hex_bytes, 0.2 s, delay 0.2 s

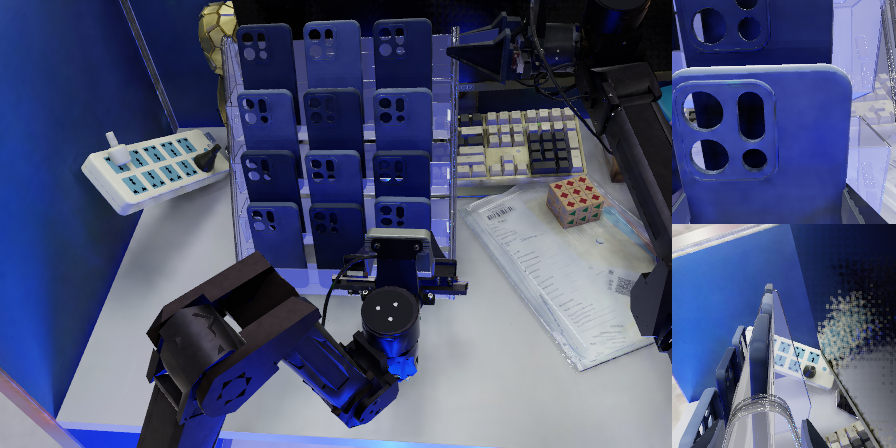R 95 464 694, -99 -5 15, 13 30 94, 41. L 8 656 548, 13 0 99, 99 2 -13, 71. Camera 766, -9 74 66, 99 12 0

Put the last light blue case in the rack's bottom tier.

800800800800800800B567C98038067E97E17FB562
